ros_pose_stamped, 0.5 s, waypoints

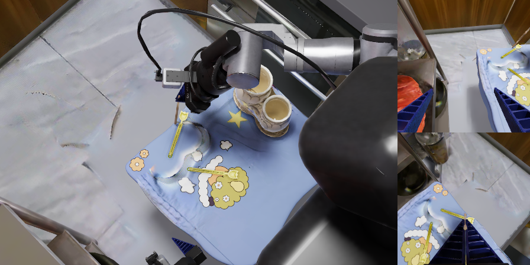R 460 -82 197, 39 41 -82, 72 -69 0, 4. L 232 223 206, 80 -11 -60, -12 -99 1, 103. Camera 126 197 1347, 20 -21 -96, -73 -69 0
right_pose: {position: {x: 0.4602, y: -0.0824, z: 0.1974}, orientation: {x: -0.877, y: -0.376, z: -0.275, w: 0.118}}
right_gripper: {position: 0.0041}
left_pose: {position: {x: 0.2323, y: 0.2233, z: 0.2055}, orientation: {x: 0.892, y: -0.053, z: 0.448, w: 0.034}}
left_gripper: {position: 0.1034}

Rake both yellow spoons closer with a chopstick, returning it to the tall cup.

right_pose: {position: {x: 0.4097, y: -0.1163, z: 0.1974}, orientation: {x: -0.883, y: -0.375, z: -0.261, w: 0.112}}
right_gripper: {position: 0.0000}
